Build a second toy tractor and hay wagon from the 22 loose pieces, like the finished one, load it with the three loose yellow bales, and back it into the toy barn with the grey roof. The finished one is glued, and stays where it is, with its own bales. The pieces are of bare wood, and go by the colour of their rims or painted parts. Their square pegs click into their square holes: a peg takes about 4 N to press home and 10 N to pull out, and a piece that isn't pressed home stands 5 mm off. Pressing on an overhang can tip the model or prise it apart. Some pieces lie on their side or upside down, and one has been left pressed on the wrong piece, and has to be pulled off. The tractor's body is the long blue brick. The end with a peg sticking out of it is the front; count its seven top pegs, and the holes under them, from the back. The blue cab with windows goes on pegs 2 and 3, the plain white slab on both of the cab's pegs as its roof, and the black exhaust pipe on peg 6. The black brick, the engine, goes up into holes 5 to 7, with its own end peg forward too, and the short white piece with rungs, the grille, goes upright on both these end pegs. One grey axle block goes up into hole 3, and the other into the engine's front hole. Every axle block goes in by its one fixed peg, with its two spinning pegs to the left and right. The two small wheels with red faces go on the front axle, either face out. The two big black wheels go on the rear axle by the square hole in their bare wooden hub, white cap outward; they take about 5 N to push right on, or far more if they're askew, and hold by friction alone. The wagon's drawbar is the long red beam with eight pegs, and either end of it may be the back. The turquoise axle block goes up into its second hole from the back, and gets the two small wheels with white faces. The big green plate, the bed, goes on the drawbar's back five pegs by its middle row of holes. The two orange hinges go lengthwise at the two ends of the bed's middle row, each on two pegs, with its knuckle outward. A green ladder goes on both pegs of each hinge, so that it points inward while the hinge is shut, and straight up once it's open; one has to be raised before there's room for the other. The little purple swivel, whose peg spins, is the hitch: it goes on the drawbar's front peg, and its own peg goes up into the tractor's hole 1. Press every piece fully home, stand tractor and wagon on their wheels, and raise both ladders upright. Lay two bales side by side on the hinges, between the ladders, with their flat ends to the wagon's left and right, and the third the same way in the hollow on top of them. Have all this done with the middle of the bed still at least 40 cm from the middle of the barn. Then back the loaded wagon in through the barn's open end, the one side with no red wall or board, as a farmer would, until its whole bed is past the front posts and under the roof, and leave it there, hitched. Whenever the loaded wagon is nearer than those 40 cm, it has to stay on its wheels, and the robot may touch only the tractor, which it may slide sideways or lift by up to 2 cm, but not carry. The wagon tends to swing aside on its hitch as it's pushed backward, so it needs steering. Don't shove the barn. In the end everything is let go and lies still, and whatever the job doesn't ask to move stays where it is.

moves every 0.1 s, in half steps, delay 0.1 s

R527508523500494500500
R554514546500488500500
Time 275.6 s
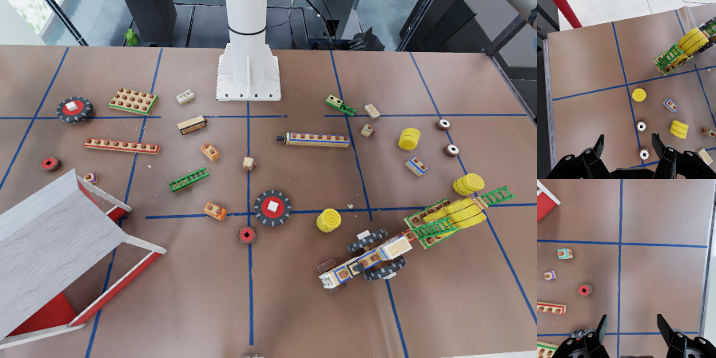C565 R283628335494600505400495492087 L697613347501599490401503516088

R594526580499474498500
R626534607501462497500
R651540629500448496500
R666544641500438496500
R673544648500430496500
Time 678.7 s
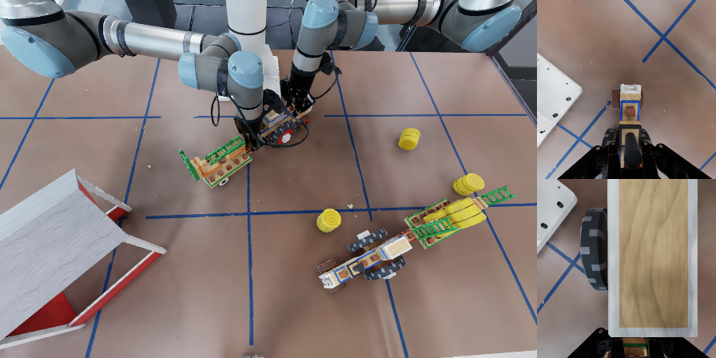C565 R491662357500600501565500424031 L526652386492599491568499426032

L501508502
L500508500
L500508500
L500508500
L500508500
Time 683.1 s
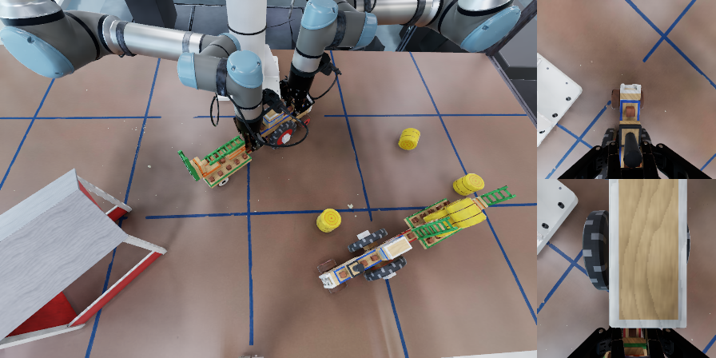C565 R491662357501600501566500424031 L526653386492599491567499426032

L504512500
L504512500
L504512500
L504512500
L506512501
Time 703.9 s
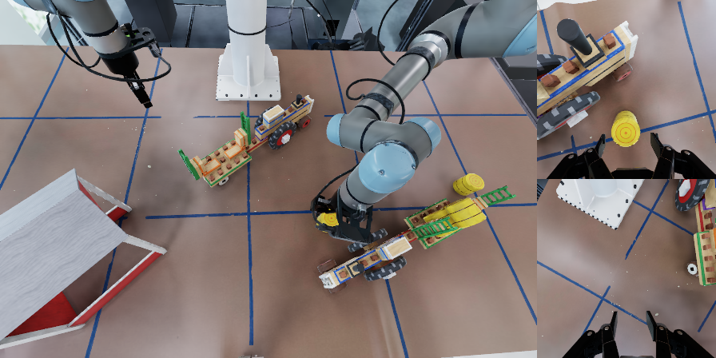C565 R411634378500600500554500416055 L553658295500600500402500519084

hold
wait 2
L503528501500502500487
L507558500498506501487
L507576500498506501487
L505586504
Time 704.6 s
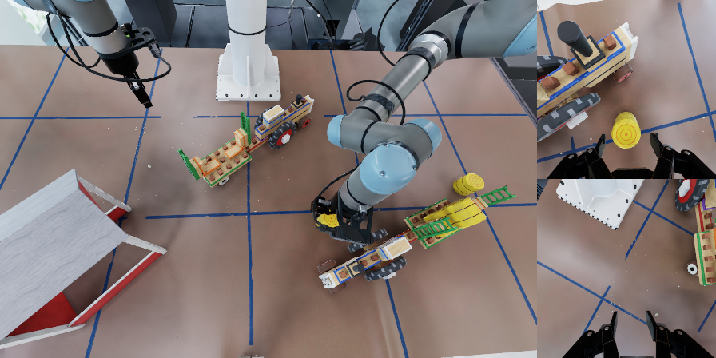C565 R411634378500600500554500416055 L553659294499600500402499520079

L503572505500502500492
L502556503500502500494
L499536503500500500495
L499524503500500500495
L498516504500500500487
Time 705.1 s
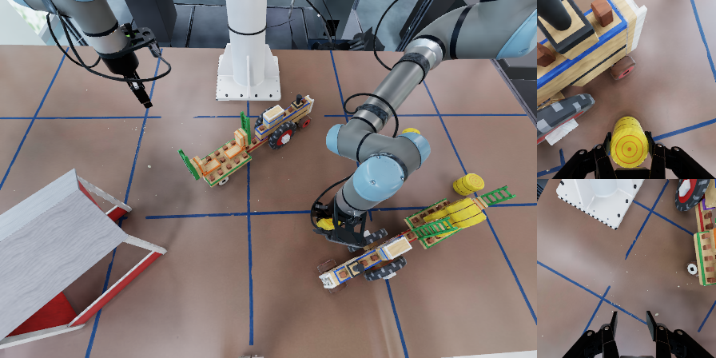C565 R411634378500600500554500416055 L554668294499600499402499521066

L498510504500500500488
L498508504502500499487
L498506504502500499487
L500500504502500499492
L500500504502500499492
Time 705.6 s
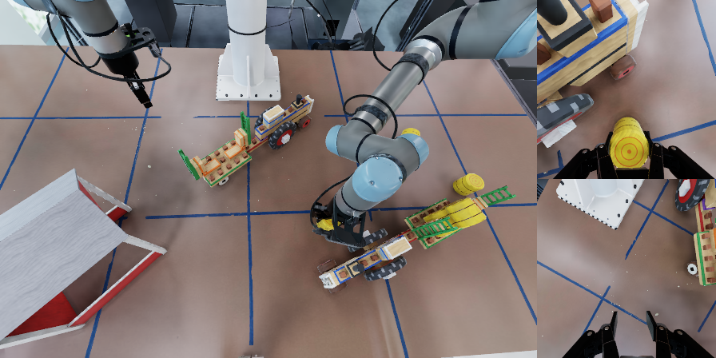C565 R411634378500600500554500416055 L553669294499600499402499521061

L500500504500502500492
L500502504
L500502504
L502502503
L500502504
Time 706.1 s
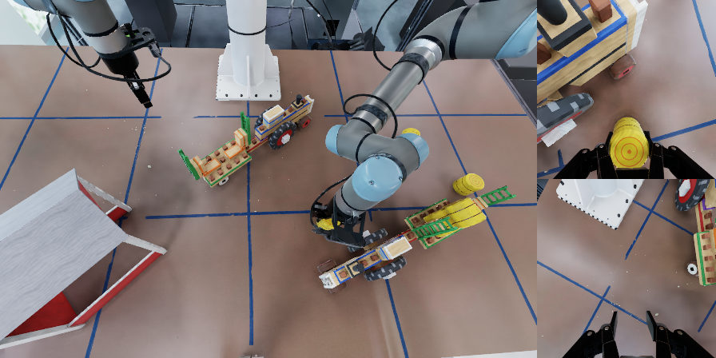C565 R411634378500600500554500416055 L553669295499600499402499521061

hold
hold
hold
hold
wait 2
R523474495496492493524 L498464501
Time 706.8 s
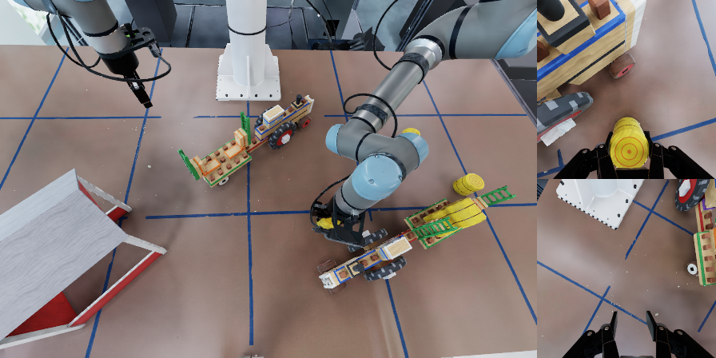C565 R411634378500600500554500416055 L553669295499600499402499522061

R545446488492486488524 L497428502501502502490
R581406479484468475524 L488374508495512508490
R610372472475454464524 L484328508493522514490
R632348468466438451510 L470298517488536522490
R645332464461426442500 L460280526485546529490
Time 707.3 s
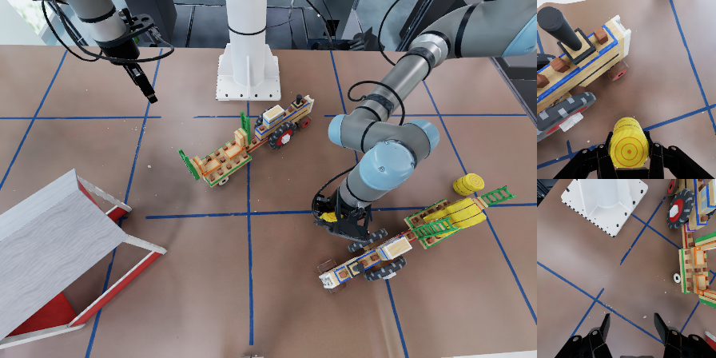C565 R419625376509599495562491422079 L552657296496600498404497526061

R650322463457420437500 L443276541479556535490
R653316464456418435500 L427278554477562538490
R645326467461426442500 L406294572475568542490
R637336469465434449500 L387308587474574545490
R623384473473452462500 L366334605474578548490
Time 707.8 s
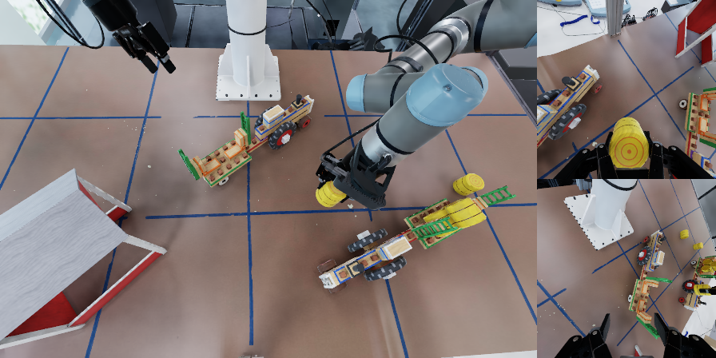C565 R441600370543589486578455456079 L542625303477597492417484553061

R608432476481466474500 L351356617472580549490
R576464482488480484500 L337382628470582550490
R551486486495490492500 L326404640471584552490
R528494492497494495500 L319426644471584552490
R514498496 L315440649471582552490
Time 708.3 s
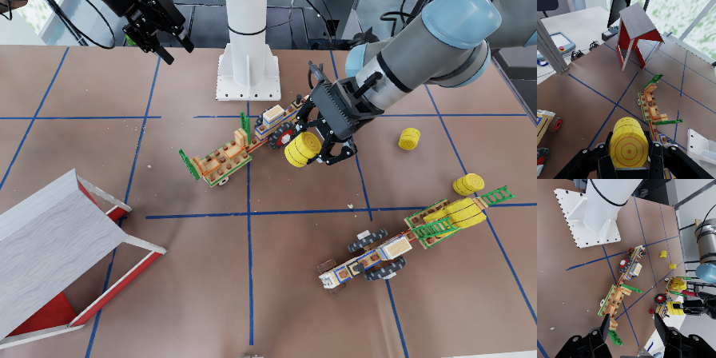C565 R455589367557581486577442475079 L522606318453588494447477582061

R506498498 L312454651472580549490
L310466652472578549490
L310480652474574545490
L310490652476570544490
L322500645479560537490
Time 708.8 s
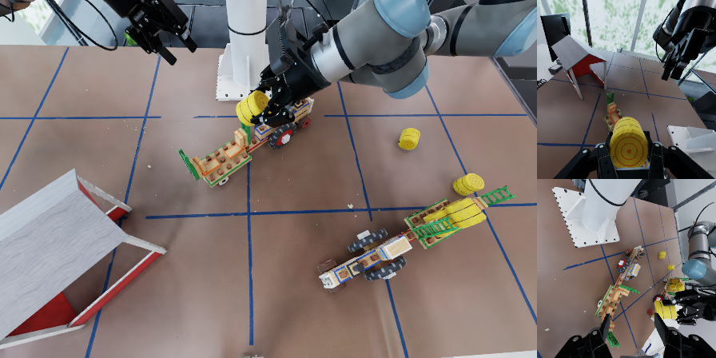C565 R457589367558580487577441476079 L491598343430571508495484599061

L331510637483552532490
L356518616486540526490
L376524599490532521490
L413518568493522514490
L444514543495514508490
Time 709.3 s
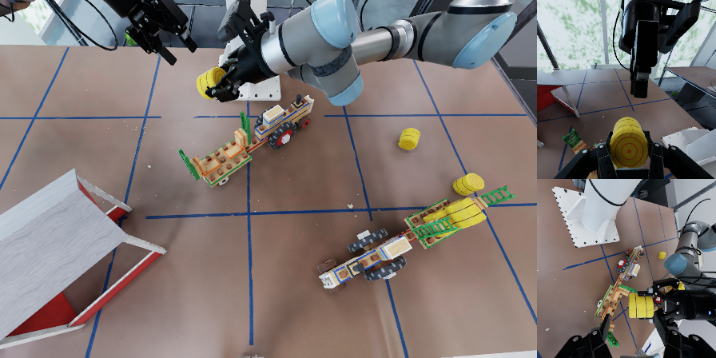C565 R457589367558580487577441476079 L467600362424561522523494597061

L469506522498508504490
L485502510
L493500504
L496500500
hold
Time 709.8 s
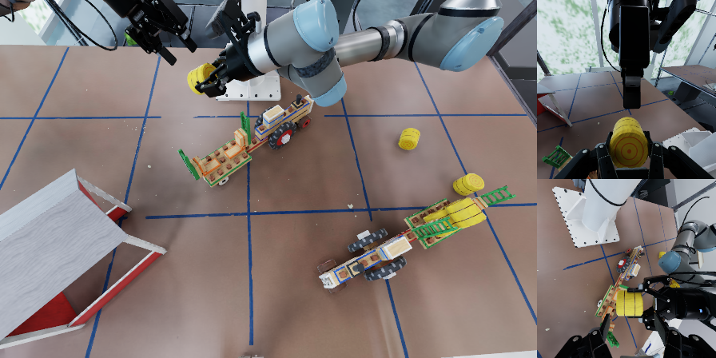C565 R457589367558580487577441476079 L462601366423559525527496596061

hold
hold
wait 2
R514524496500502500491
R527546490500502500491
R537564488500502500491
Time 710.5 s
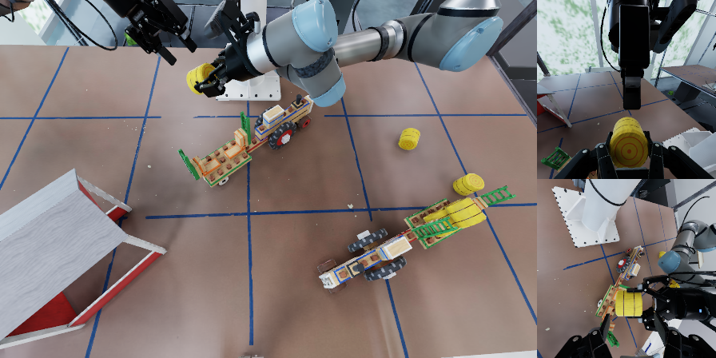C565 R457589367558580486577441476079 L462601366423559525528496596061

R545576485
R545570488
R540564489
R533548493500500500495
R525536494500500500495
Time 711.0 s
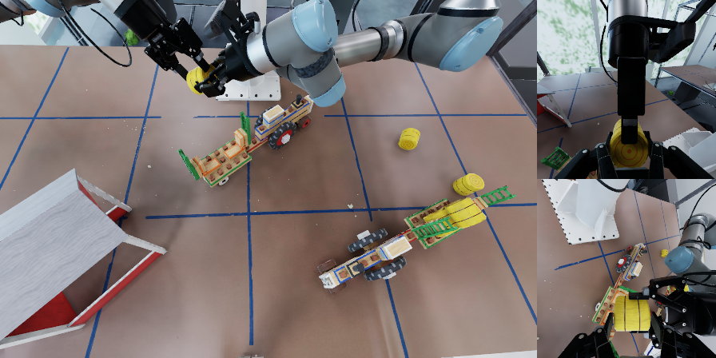C565 R463599365558580486577441475070 L462601366423559525528496596061

R517524496500500500495
R511514498
R507508500500500500486
R504504500500500500487
R504504500500500500487
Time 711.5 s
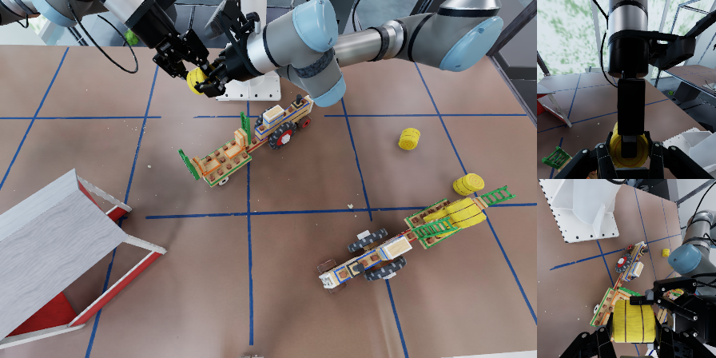C565 R465602364558580486577441475066 L462601366423559525528496596061

R503502501
R503504501501500502492
R501504502501500502492
R500502500501500502492
hold
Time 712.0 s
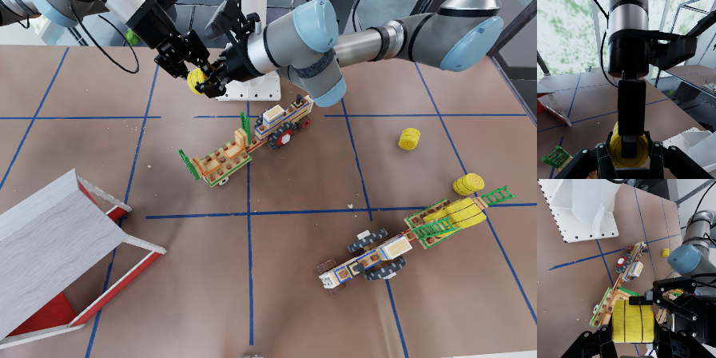C565 R465602364558580486577441475061 L462602366423559525528496596061

hold
hold
hold
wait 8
L498496501498500501514
L498496501498500501513
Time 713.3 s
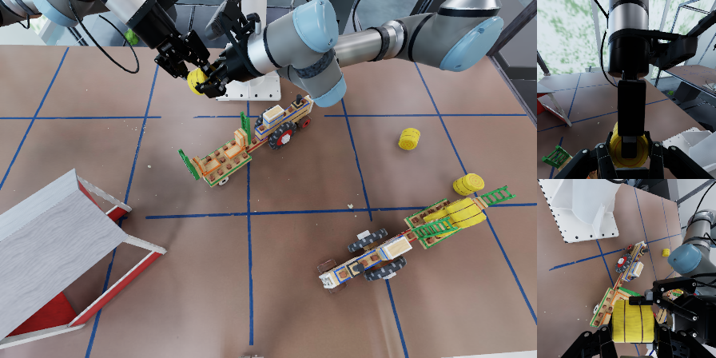C565 R465602364557581486577441475061 L462602366423559525528496596061

L498496501498500501513
L498498501498500501513
L498500501500500500507
hold
hold
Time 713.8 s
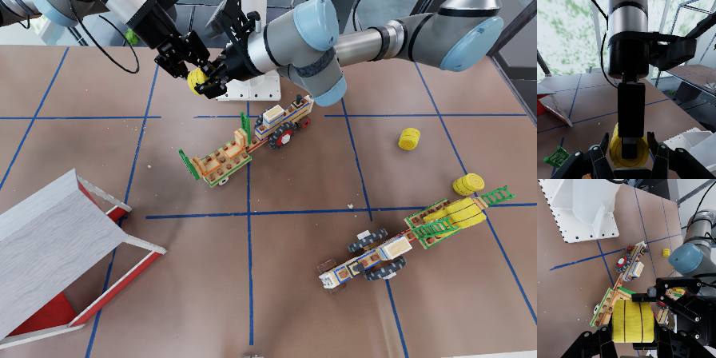C565 R465603364557581486577441475061 L462601366423559524527496596074

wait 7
L520484494
L538470490
L557456482
L572446475
L560456478
L542468485
L527480490
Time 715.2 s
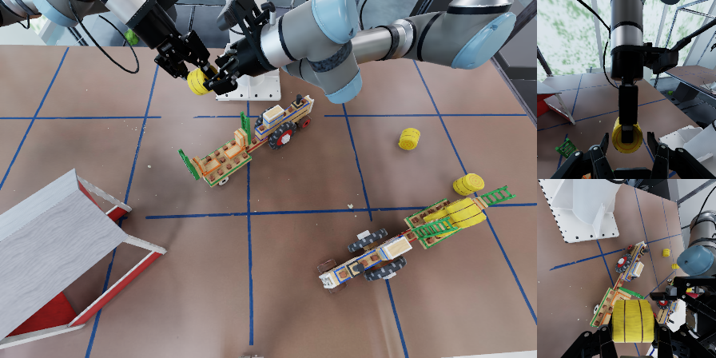C565 R465603364557581486577441475061 L469596364423559525528496596074

L516488495
L509494496
L505496497
L503498498
hold
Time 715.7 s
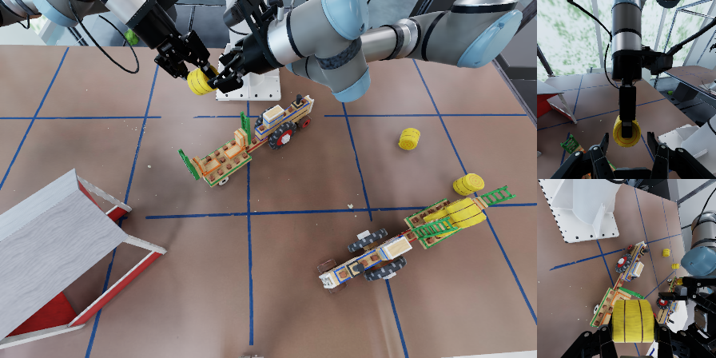C565 R465603364557581486577441475061 L471594363423559525528496596074

hold
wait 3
R500520474505510508490 L529500498501498497500
R500540448512520519490 L561500494501494494500
R498562416524538537490 L607522496501486483500
R498578392532554553490 L645544500504478473500
